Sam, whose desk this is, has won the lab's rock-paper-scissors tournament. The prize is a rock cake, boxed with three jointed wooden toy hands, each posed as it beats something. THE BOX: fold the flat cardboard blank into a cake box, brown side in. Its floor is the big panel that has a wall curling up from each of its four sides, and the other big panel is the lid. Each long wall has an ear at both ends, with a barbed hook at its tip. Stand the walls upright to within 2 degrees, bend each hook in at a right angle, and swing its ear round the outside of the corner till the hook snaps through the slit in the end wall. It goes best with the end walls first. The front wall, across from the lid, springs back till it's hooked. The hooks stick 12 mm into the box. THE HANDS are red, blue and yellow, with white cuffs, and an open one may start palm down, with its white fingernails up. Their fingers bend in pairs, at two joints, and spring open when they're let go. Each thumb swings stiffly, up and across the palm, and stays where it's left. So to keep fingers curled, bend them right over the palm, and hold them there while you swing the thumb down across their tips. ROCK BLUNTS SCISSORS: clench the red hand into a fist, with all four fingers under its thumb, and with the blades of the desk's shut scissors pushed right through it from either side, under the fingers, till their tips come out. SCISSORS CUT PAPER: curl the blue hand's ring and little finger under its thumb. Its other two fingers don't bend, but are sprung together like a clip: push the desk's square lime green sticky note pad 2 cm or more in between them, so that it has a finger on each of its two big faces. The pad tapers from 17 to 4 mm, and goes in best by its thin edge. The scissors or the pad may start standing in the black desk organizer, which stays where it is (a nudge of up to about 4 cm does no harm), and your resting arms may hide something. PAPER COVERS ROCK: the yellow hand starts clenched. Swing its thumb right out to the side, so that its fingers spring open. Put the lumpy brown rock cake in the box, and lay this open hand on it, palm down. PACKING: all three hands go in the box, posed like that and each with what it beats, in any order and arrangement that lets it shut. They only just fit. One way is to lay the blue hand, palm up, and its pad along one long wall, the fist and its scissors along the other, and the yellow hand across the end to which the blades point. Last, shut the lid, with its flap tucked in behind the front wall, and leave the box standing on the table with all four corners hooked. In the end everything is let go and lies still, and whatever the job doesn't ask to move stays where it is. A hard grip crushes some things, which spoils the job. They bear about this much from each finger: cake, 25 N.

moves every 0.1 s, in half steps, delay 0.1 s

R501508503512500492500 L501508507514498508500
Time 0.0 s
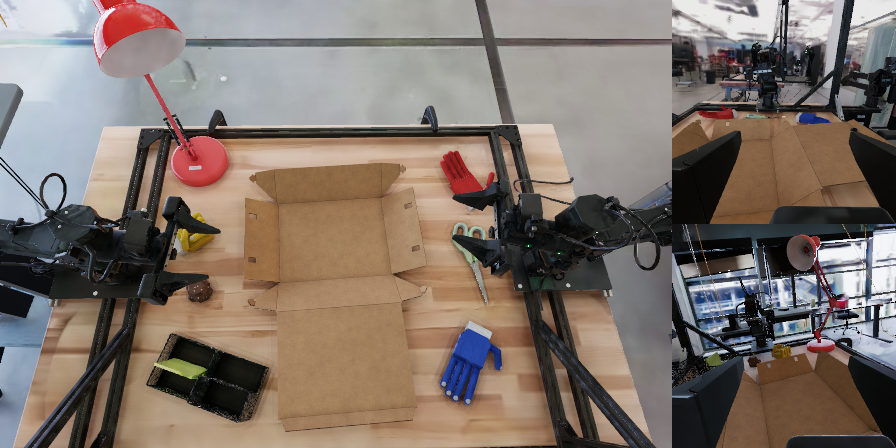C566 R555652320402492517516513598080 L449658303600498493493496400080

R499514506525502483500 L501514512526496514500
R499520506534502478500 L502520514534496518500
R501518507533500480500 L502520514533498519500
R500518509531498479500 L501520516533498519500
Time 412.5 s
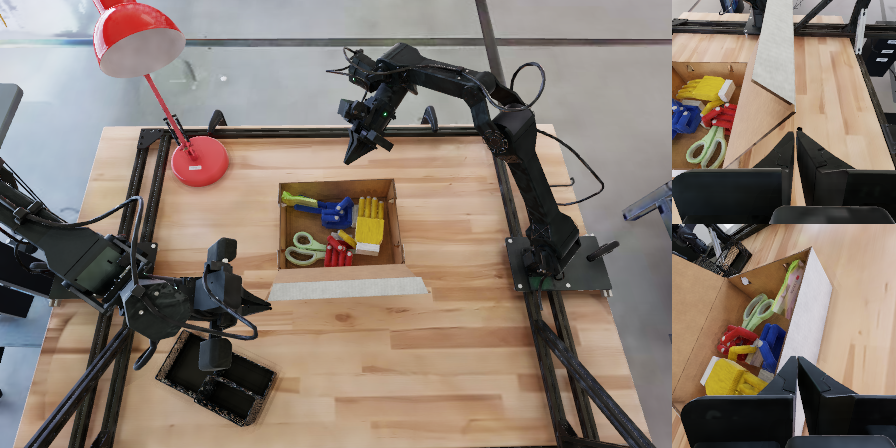C566 R508682367447557437469557576000 L475653279580560506507501400000

L520482529
L502470554
L499462565
L499472546
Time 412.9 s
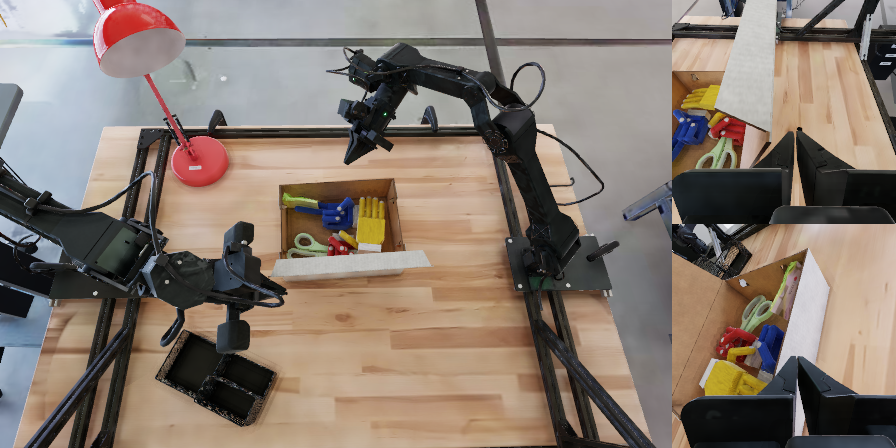C566 R508682367447557437469557576000 L481650286579561505506500400000

L498478548
L499482561
L497482573
L497490573
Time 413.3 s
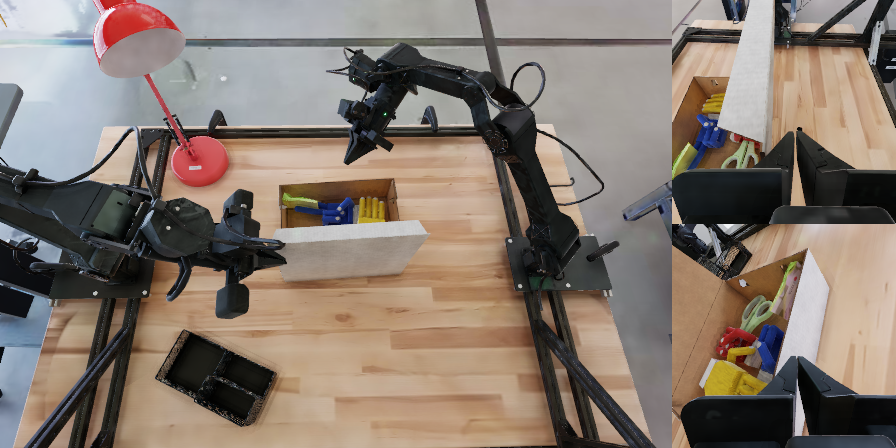C566 R508682367447557437469557576000 L481646297579561505506500400000

L497496573
L499500565
L500508564
L498514567
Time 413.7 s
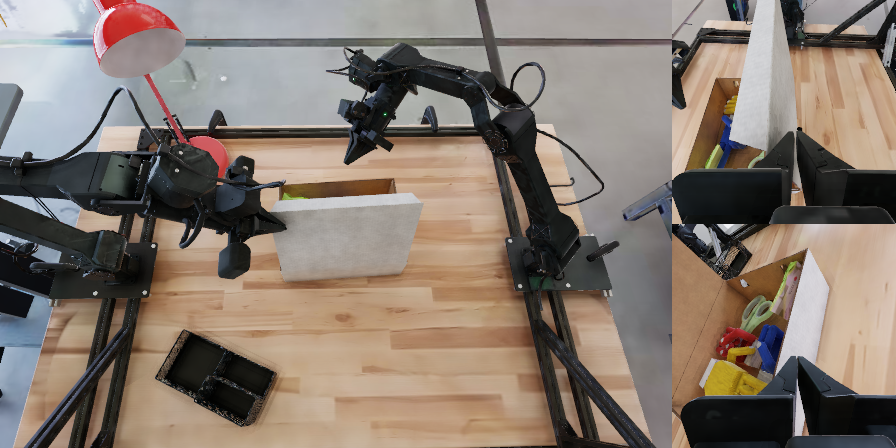C566 R508682367447557437469557576000 L480645311579561504506499400000

L497516565
L498524563
L498532563
L498532556
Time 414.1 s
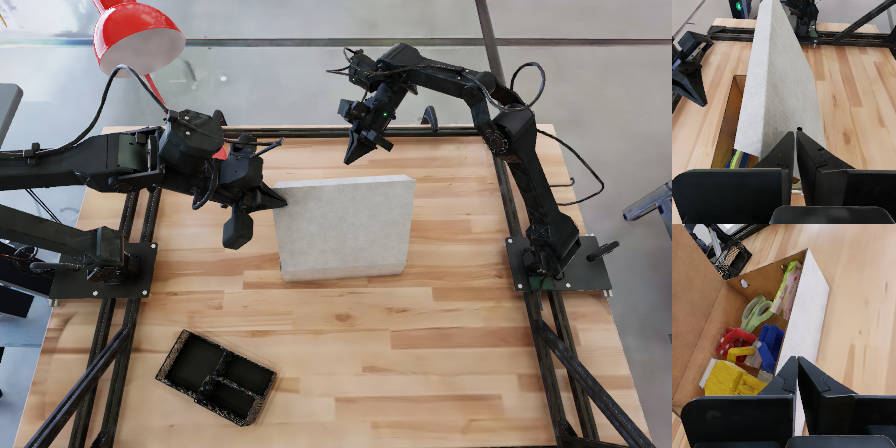C566 R508682367447557437469557576000 L480649324580560504506499400000

L500538553
L498546552
L497546549
L498550543
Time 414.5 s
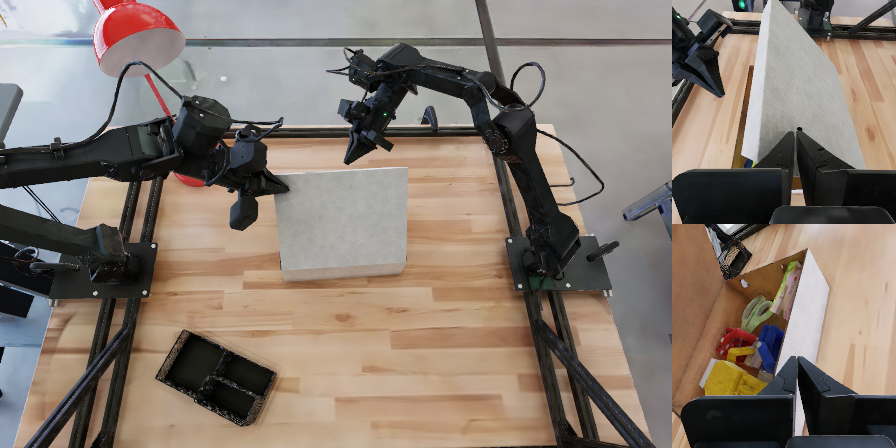C566 R508682367447557437469557576000 L479656334580560504506498400000

L500554539
L499554535
L499532522
L498528514
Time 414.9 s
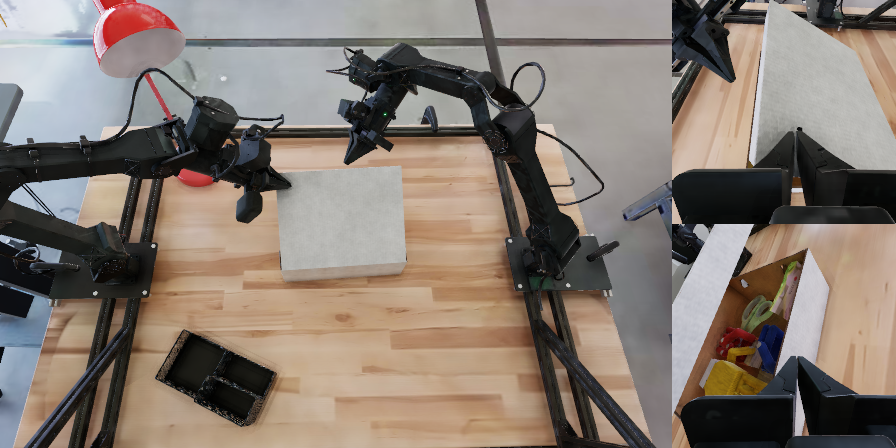C566 R508682367447557437469557576000 L479666341580560504506498400000

L499530513
L499534513
L499526511
L499522506
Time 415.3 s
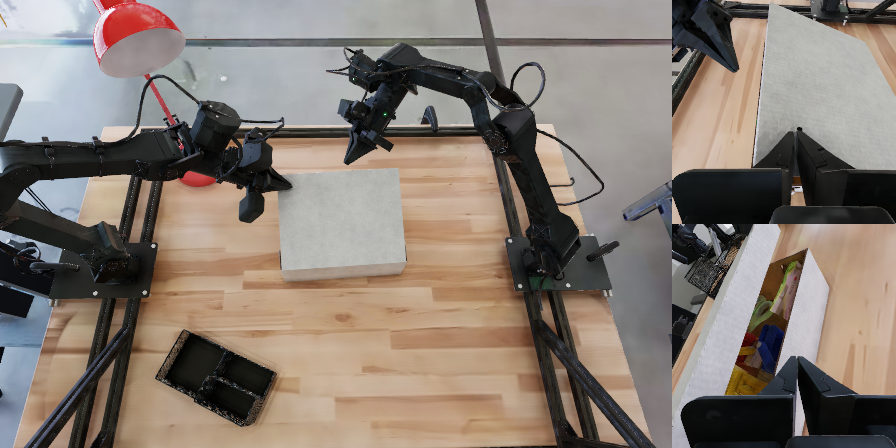C566 R508682367447557437469557576000 L479672344580560504506498400000

L499518506
L500514504
L498512504
L498512504
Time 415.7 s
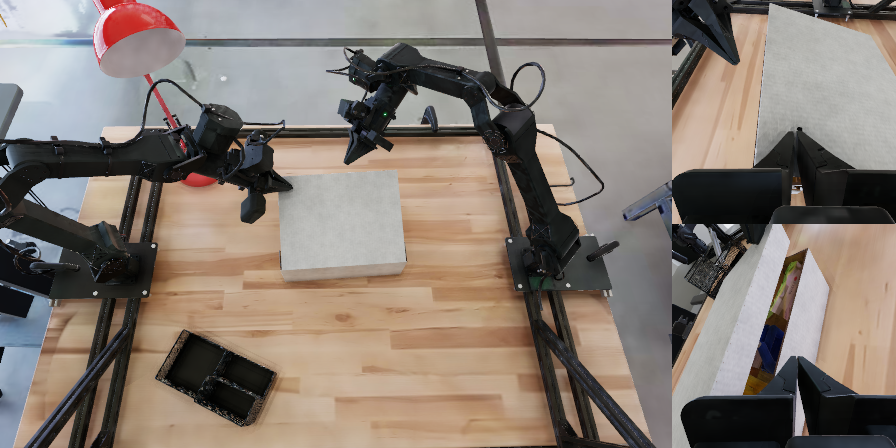C566 R508682367447557437469557576000 L479675345580560504506498400000

L498514504
L499514506
L498510504
L499506502
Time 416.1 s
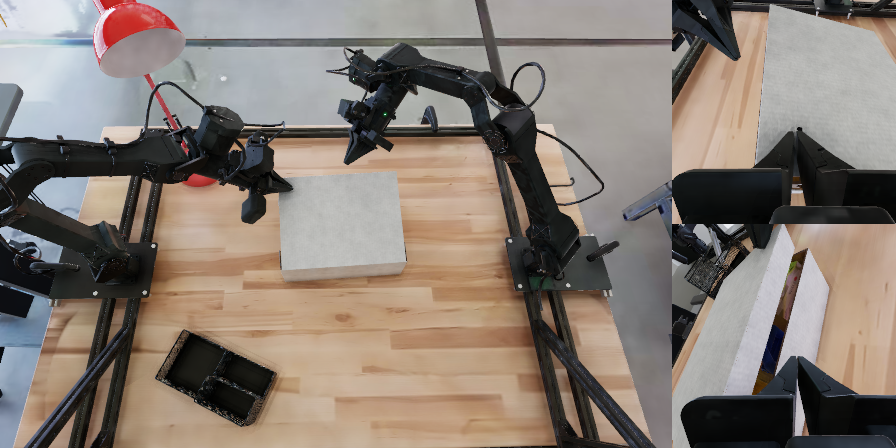C566 R508682367447557437469557576000 L479677346580560504506498400000

hold
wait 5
R501506487500498500500 L500506500
R504510477500496500500 L500510500
R504508482 L500510500
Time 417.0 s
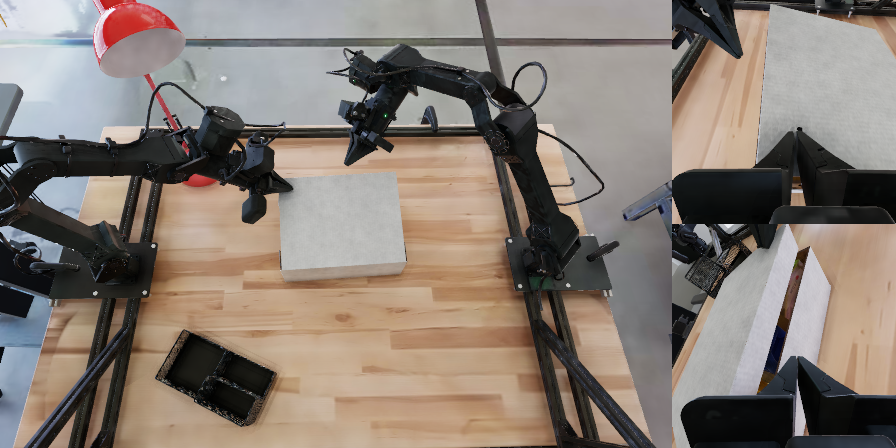C566 R509683365448556436469557576000 L479678346580560504506498400000

R503508484502496501500 L499510502
R502508481502496501500 L499512502
R502506486 L499512502
R500502496 L500506500
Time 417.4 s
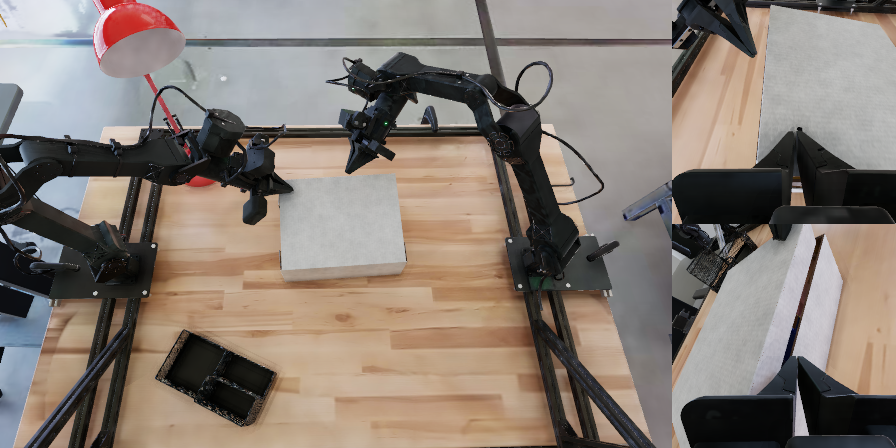C566 R509684361449557435467557575000 L479680346580560504506498400000

R501500498
R501500494
R501500489
R501500489
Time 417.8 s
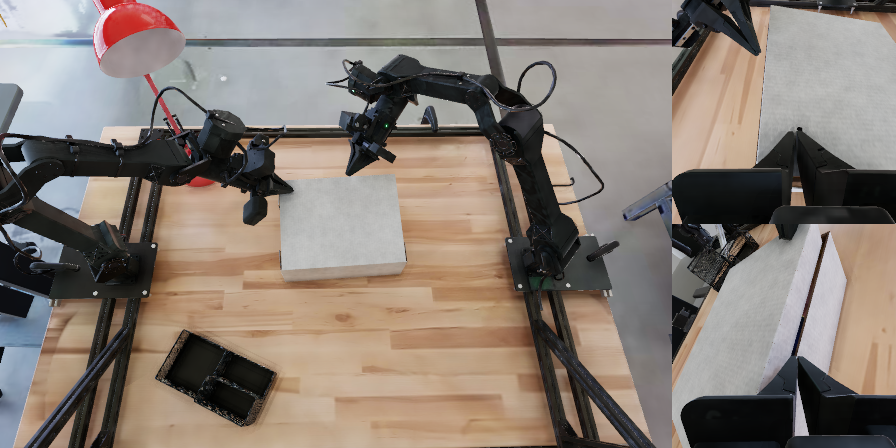C566 R509684360449557435466556575000 L479680346580560504506498400000

R500500491
R501502494
hold
hold
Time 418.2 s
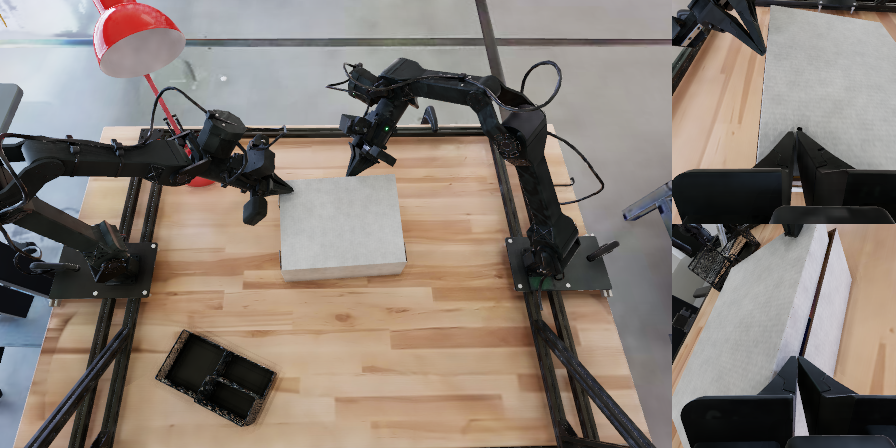C566 R510684358449557435466556575000 L478680347580560504506498400000

L500502500
L500506500
L500510500
L502512501
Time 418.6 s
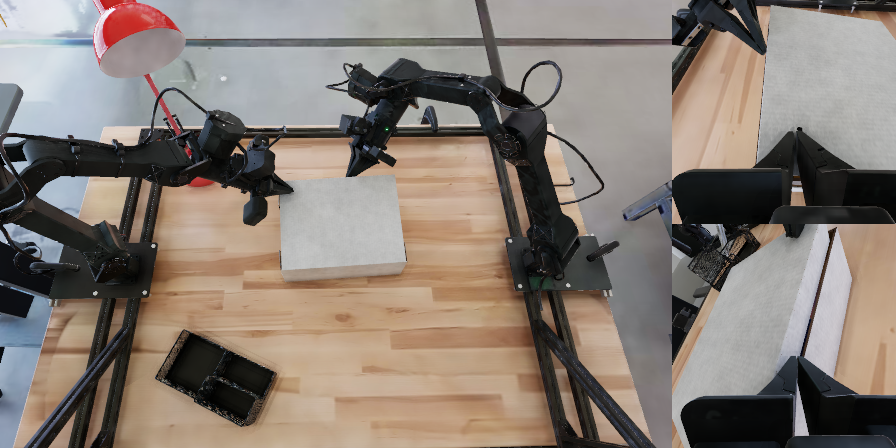C566 R510684358449557435466556575000 L478681347580560504506498400000

L501510503
L499510502
R499498506 L500506500
R499496511
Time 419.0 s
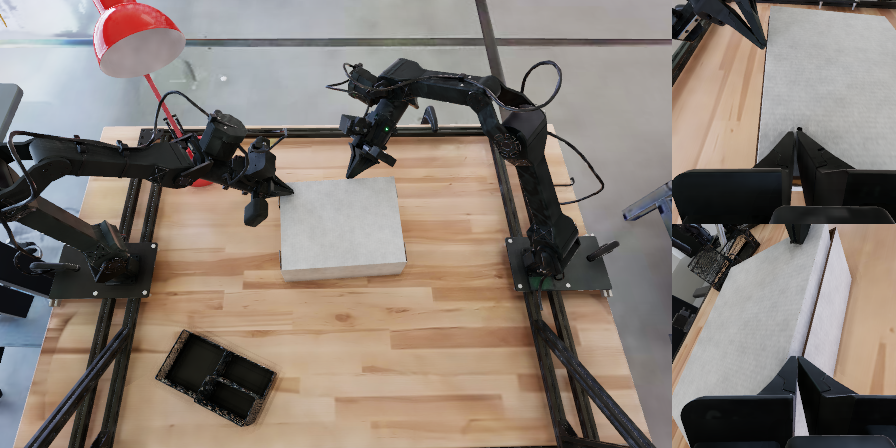C566 R509684359449557435466556576000 L478683347580560504506498400000

R500498509
R499500506
R498500510
R499498511
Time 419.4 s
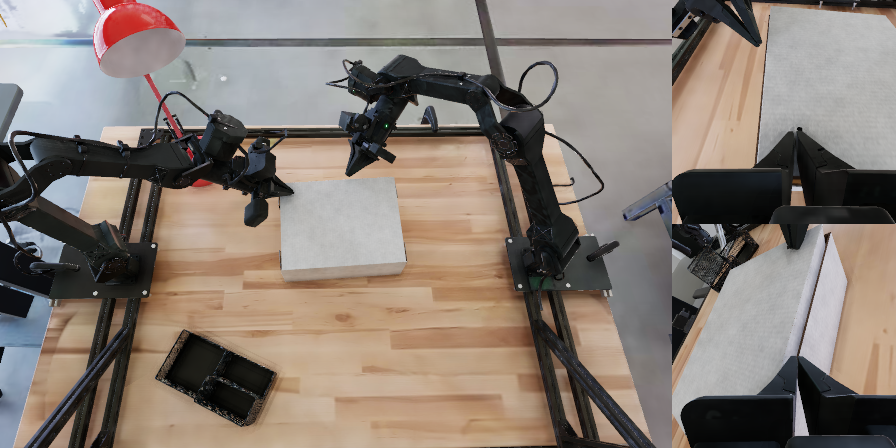C566 R509684360449557435467556576000 L478683347580560504506498400000

R502498510
R500500509
R498498510
R499498511
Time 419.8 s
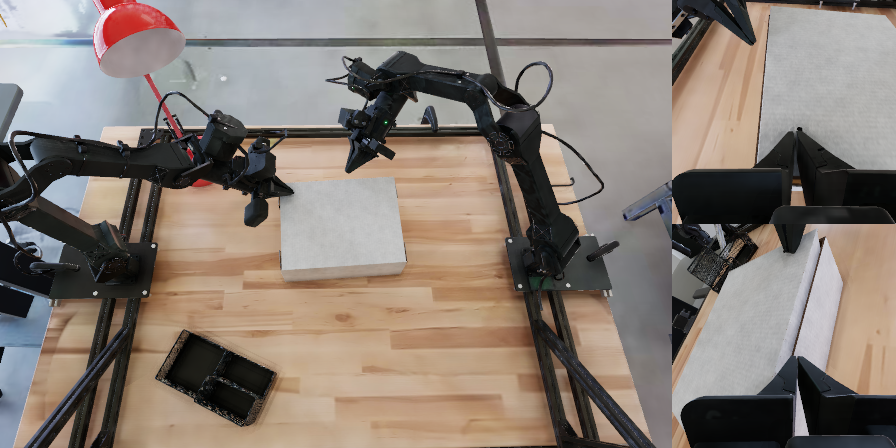C566 R509683362449557435466556576000 L478683347580560504506498400000

R500498509
R500498509
R499498511
R499500511
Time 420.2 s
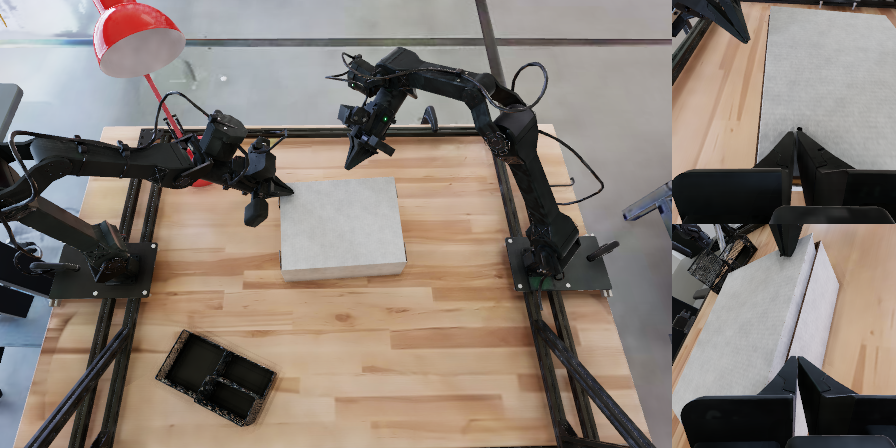C566 R509683364449557435466556575000 L478683347580560504506498400000

R499500506
hold
hold
hold
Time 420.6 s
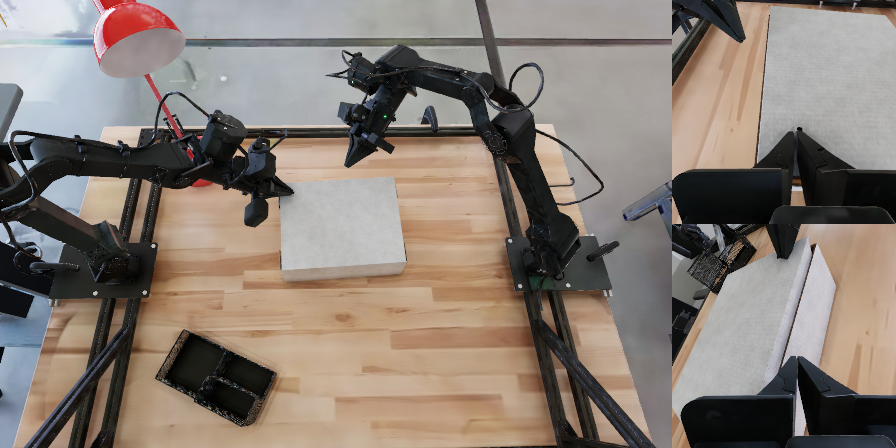C566 R509682365449557435466556575000 L478683347580560504506498400000

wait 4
L500504500
L499510502
L500514500
L500514500
L498516499
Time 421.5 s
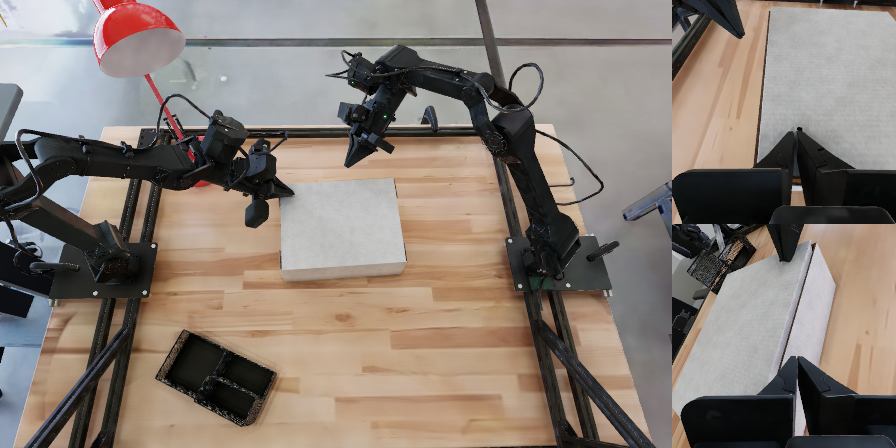C566 R509682365449557435467556575000 L479685347580560504506498400000

L498516499
L498510499
L498508499
L498506499
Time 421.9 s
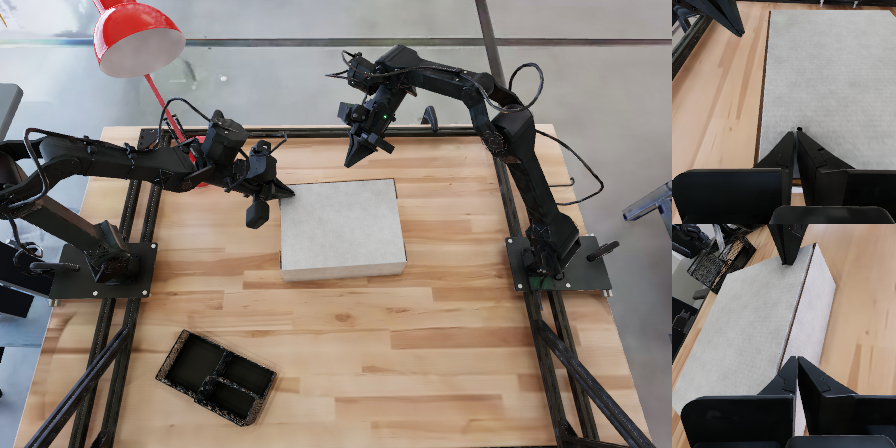C566 R509682365449557435467556575000 L479686347581559504506499400000

L498506499
L498500499
L498494499
L498478499
L498464499
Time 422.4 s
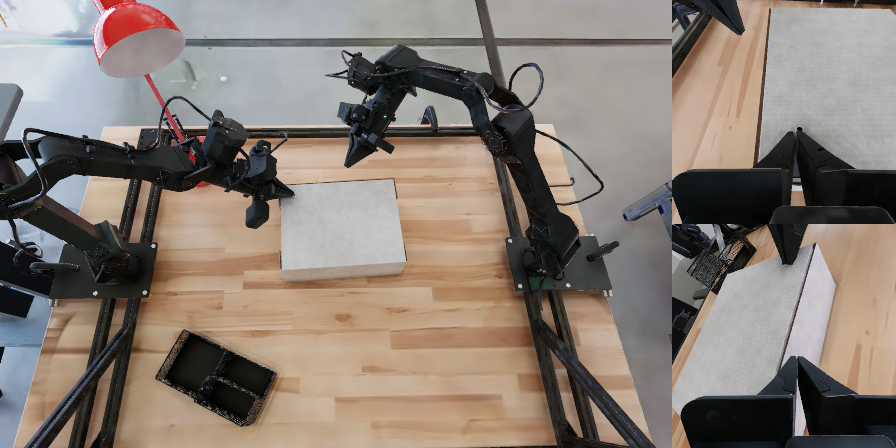C566 R509682365449557435467556575000 L478685347580560504506498400000

L501470498
L503488499
L503498499
L500498500
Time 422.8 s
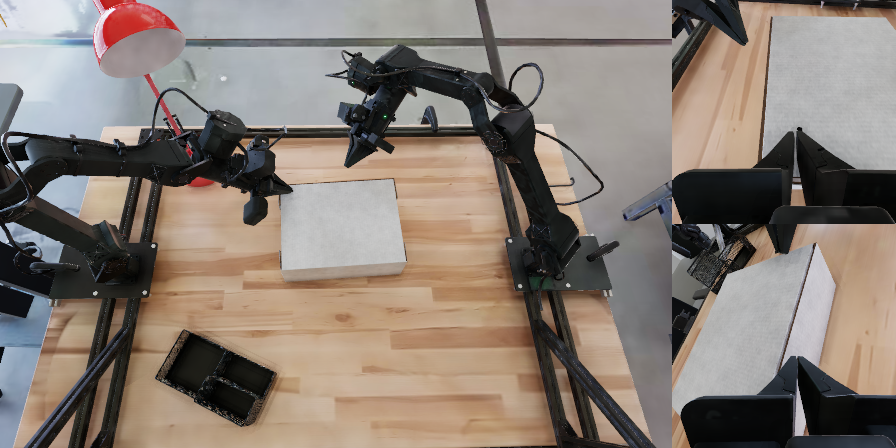C566 R509682365449557435467556575000 L478682347579561504507498400000

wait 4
R503490503502502501500 L494490499500500500520
R503482508504506502500 L487480499500500500520
R503478512505510502500 L483474499500500500516
R503478512505510502500 L483476499
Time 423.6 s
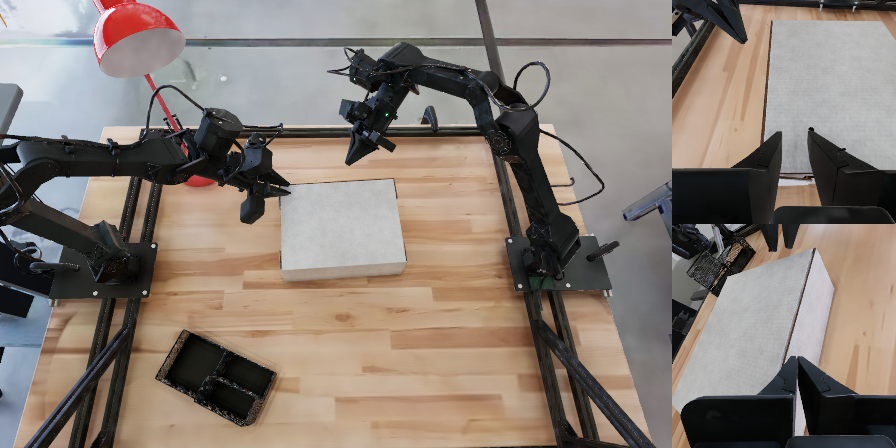C566 R509680366447557437468555577000 L477679347579561504507498400018

R509478509505508502527 L483476499500500500521
R516478507505508502527 L482476501500500500521
R520478505505510502520 L483476499500500500513
R518480504505510502500 L483476499
